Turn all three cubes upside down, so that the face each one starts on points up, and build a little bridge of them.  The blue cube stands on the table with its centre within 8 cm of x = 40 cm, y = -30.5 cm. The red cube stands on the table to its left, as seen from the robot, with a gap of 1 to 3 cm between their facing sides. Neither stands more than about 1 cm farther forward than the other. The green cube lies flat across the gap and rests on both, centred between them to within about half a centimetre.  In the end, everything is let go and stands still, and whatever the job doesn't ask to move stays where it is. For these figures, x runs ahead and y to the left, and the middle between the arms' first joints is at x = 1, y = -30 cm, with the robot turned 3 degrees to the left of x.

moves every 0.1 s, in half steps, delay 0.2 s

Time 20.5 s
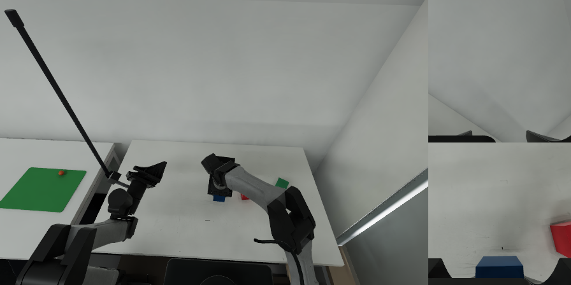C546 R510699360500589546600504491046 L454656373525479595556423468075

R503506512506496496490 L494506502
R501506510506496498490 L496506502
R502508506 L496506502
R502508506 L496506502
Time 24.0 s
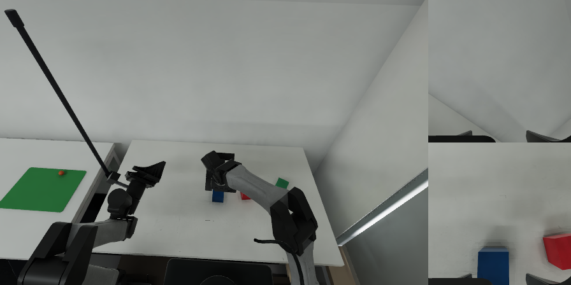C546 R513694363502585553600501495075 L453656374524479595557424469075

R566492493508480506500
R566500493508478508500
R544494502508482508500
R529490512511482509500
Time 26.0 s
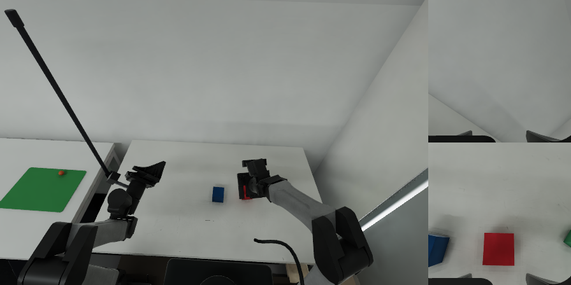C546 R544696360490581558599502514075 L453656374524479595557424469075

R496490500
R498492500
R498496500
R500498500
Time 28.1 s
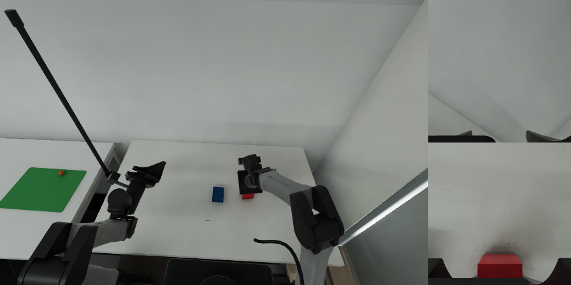C546 R543708370493587549599501512045 L453657374524479595557424469075

R494450508494502506490
R492428502487504513490
R494434498487504513490
R481438487477508521490
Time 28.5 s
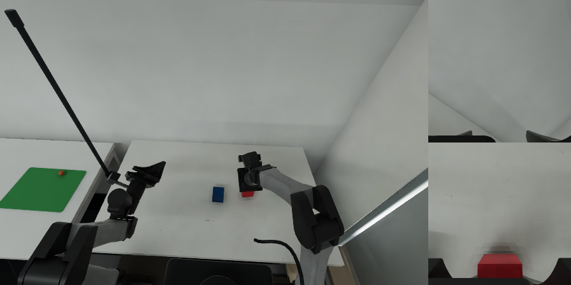C546 R542704371492587549599502512045 L453657374524479595557424469075

R468446472465510528490
R456452466456512536490
R448466467452512539490
R446490457444512539490 L508500496
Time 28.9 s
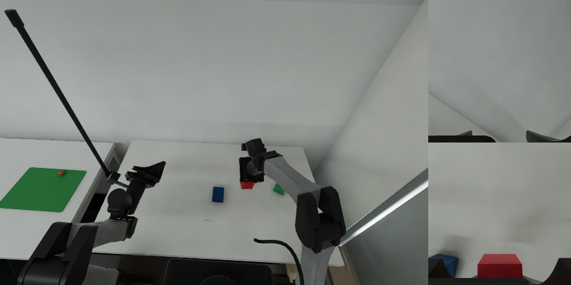C546 R540690374483587546598514510045 L453657374524479595557424469075

R445500449440512539490 L514500491500504500500
R443496449440512539490 L531500478500510500500
R442484455442514541490 L546498468500516500500
R440476461444514541490 L560494459502518500500
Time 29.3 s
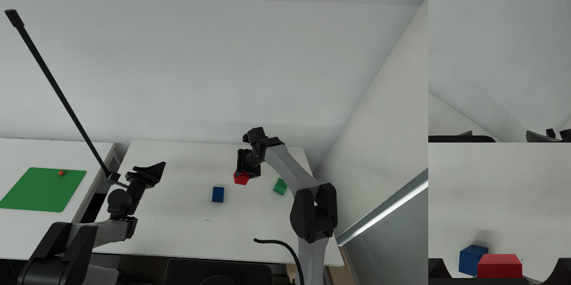C546 R532682373467589531594534502045 L453657374524480595557423469075

R440474463446514543490 L564488455504520500500
R440474463444514543490 L564488455504520502500
R440474465444514541490 L560490457502518502500
R438472471444514541490 L560490457502518502500
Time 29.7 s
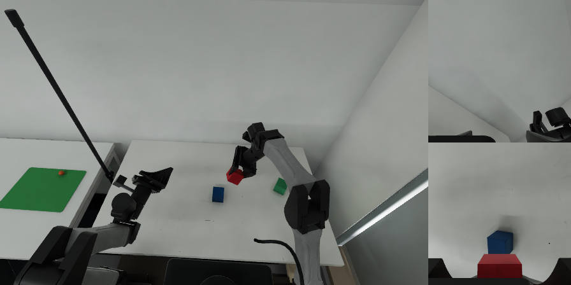C546 R524675370450585516585552489045 L462658368534481592553423465075

R438470473446514543490 L560492457502516502500
R438466473446514543490 L558496459502516502500
R439464477446514543490 L556496459502514502500
R437462483446514543490 L554496461502514502500
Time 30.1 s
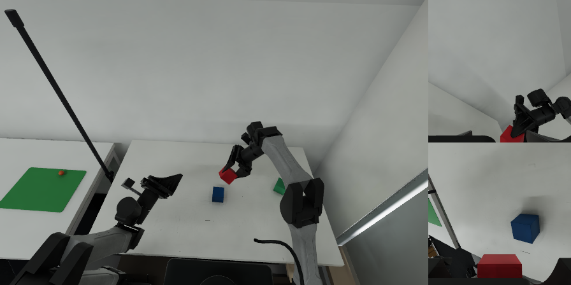C546 R516669367434575503572564473045 L473658360545481587549423459075

R437462485448512543490 L554492463502514502500
R451476491460510530490 L537490476504508502500
R454482494462508530490 L533488488504506500500
R454488492463508528490 L534484496504504500500
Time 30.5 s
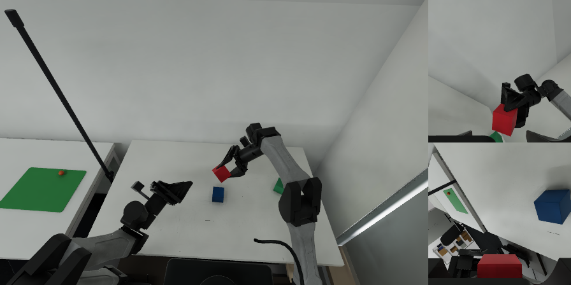C546 R510661365420560494556570456045 L483659354554483583546424454075

R454488492463506526490 L538482500504506500500
R458484494469506526490 L532476506506504500500
R464472496477506523490 L523474513506502498500
R470474498479506521490 L517476511506500498500
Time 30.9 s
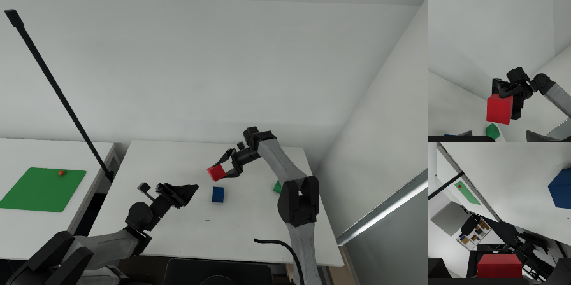C546 R505660364413548489545568443045 L488660352558484580544424453075

R474470497483504519490 L517478511506500498500
R474464495487504519490 L517476509506500498500
R480470495491502515490 L514474507506500498500
R480472493491502515490 L512472507508500498500
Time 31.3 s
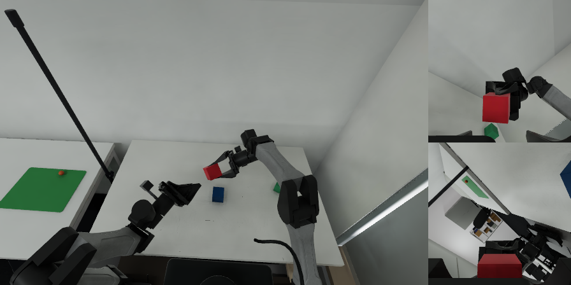C546 R501659364409539488537566434045 L490660353558485580544424453075

R478472495491502515490 L513476509506500498500
R482480493491502511490 L511476509506498498500
R484482495494500508490 L508478508506498498500
R488484497496500506490 L508478506506500498500
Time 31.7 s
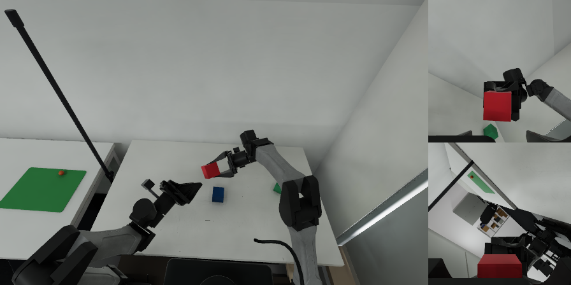C546 R500656364407534488532565431045 L491659353558484580544424453075

R492486494 L508478504506500498500
R494490492 L508478504506500498500
R494490492 L508478504506500498500
R494492494 L506482504
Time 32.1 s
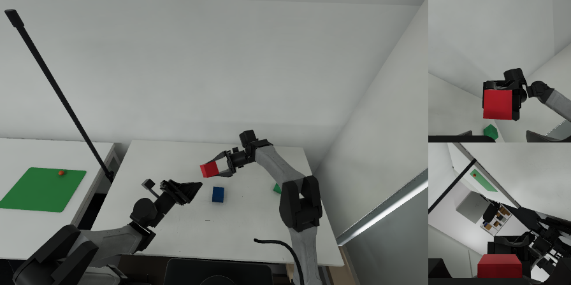C546 R499655364406532489530565430045 L491659354558484580544424453075

R496494496 L502488502
R498498498 L500494502
hold
hold
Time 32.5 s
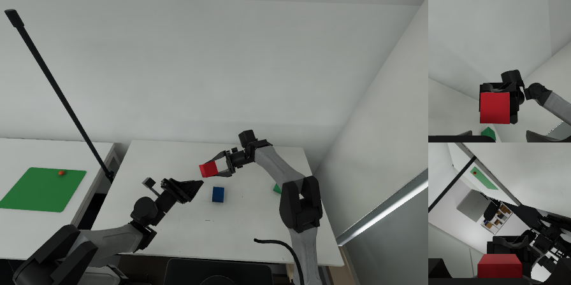C546 R498654364406530488530565430045 L492657354558482579543424451075

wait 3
L502504502
L506508506
L511512513500502500500
L515508519
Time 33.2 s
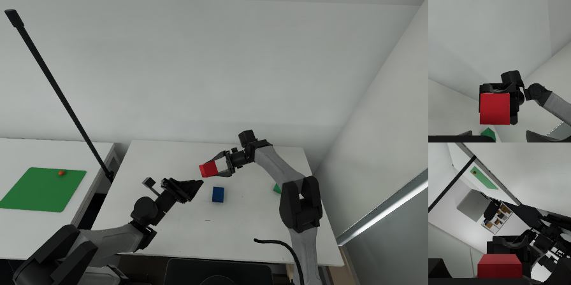C546 R498654364405530488530564430045 L492657354558482579544424451075

L521492527506502498500
L526478533508502496500
L528470535508502496500
L526474529508502496500
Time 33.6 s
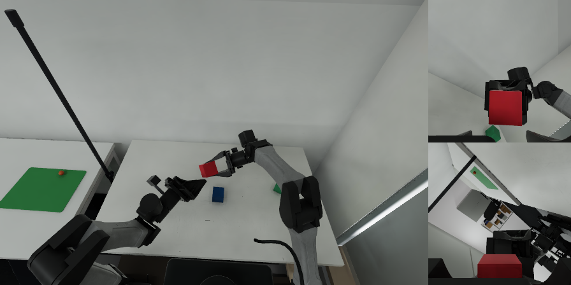C546 R498654364405530488530564430045 L495660358559486580545424453075

L523482523
L515496513
L511498511
L509498512
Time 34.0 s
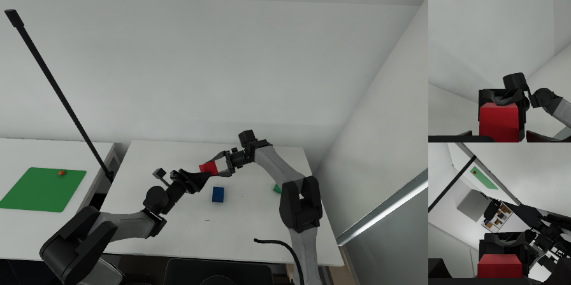C546 R498654364405530488530564430045 L499656363559482579543425450075

L511496513
L511498515
L507502512
L507508512
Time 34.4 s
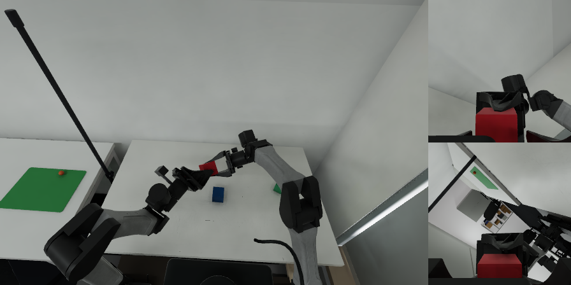C546 R498654364405530488530564430045 L501655365559481578542425449075

L507508512
L507510510
L504510506
L502512502
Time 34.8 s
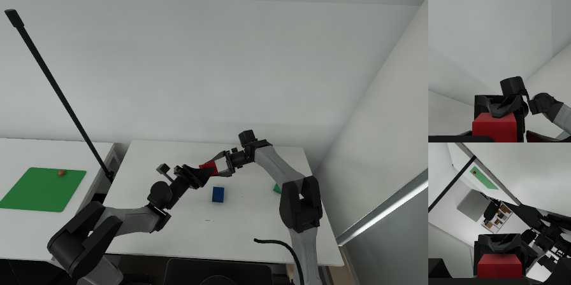C546 R498654363406530488530564429045 L502654367559480578542425449075

L502512502
L500512502
L500512502
L500510502
L500506502
hold
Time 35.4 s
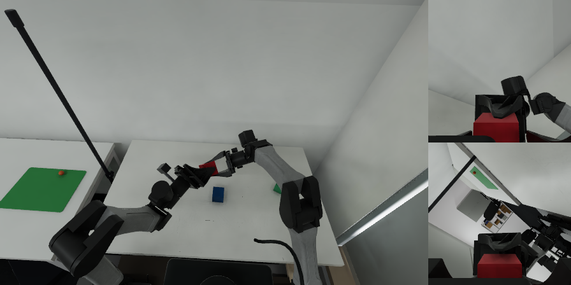C546 R498654363406530488530564429045 L502655367559481578543425449075

hold
hold
hold
L500500500500500500460
L500500500500500500460
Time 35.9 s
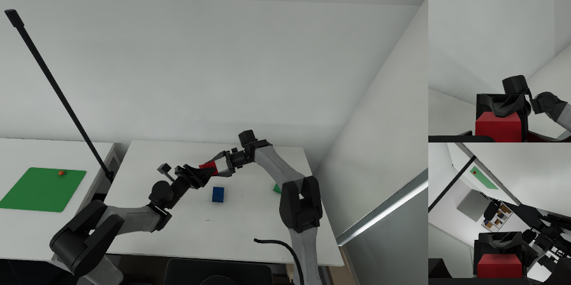C546 R498654363406530488530564429045 L502655367559481578543425450075

L500500500500500500460
L500498500500500500460
L500498498500502500460
L500498498500502500460
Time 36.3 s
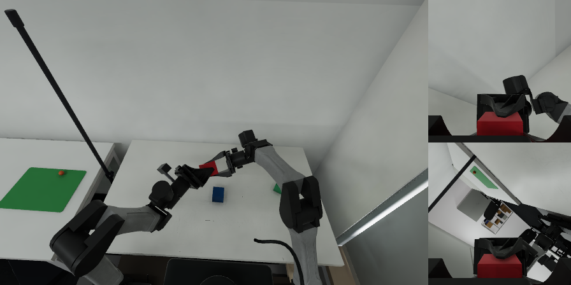C546 R498654363405530487530564429045 L502655368559482579543425450048

hold
hold
R500500500500500500530
R500500500500500500530
R500502500500500500529
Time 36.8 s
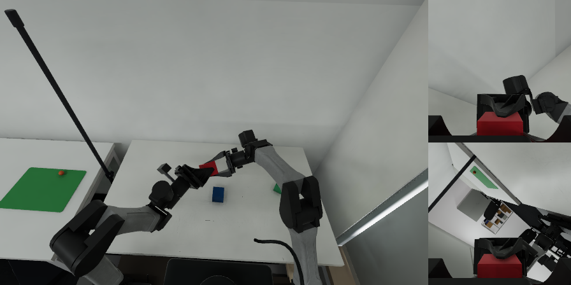C546 R498654363405530487530564429045 L502655368559482579543425450048

R500500500500500500509
L500494498
L500494500
L500494500
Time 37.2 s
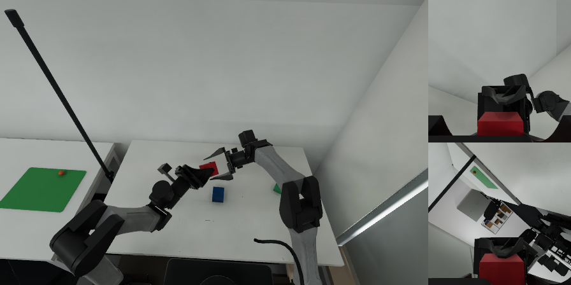C546 R498654363405530487530564429075 L502656367559483579543425451047

R512500505 L492494496
R525498511 L486492493
R545496516502500498500 L475494485500498500490
R565502525 L463498480498498504490
R577528524501502484500 L463518480489498515490
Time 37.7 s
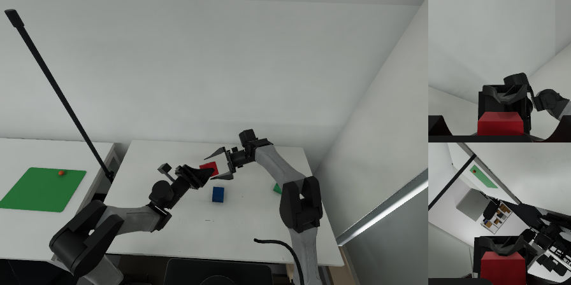C546 R499652363406530488530566431074 L502655367560482578543425450047

R579552516499502474500 L467538486481498525490
R576568502502502462500 L478558491476498535490
R574572496508502454500 L482576495470498542490
R576574496511504449500 L484584499466496546490
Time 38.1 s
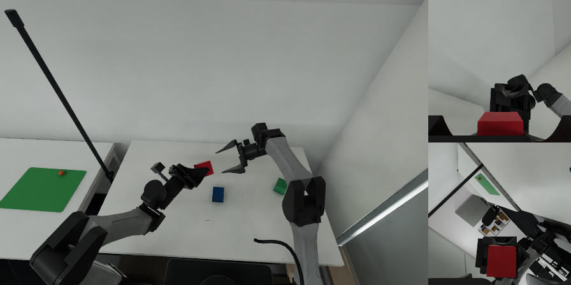C546 R510650368407537493532569435074 L497652365560485579546426451046

R578570500517504449500 L484578501468496546490
R582560500521504449500 L484570499470496546490
R584550498523504449500 L482570497470496546490
R584546498525504447500 L482570497470496546490
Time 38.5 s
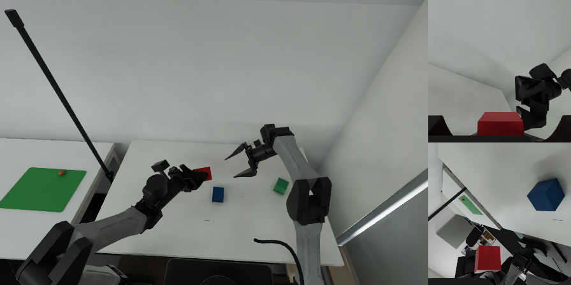C546 R521659368418557499546564439074 L496661364560507579560430461046

R586548501525504447500 L482570495470494546490
R586552505525504447500 L482570493472494546490
R587554511525506449500 L485572491472494546490
R589554513527506448500 L486576493470494548490
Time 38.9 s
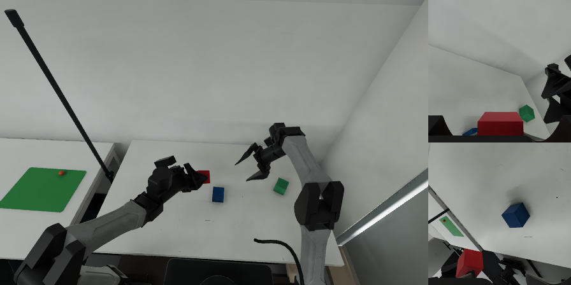C546 R532664367434575508560558445074 L495668365556528578573439470046

R589552517527506448500 L484582493469494550490
R589548519529504448500 L483582491469494550490
R589546523529504448500 L481578489469496550490
R591544521529504448500 L483576487469496550490
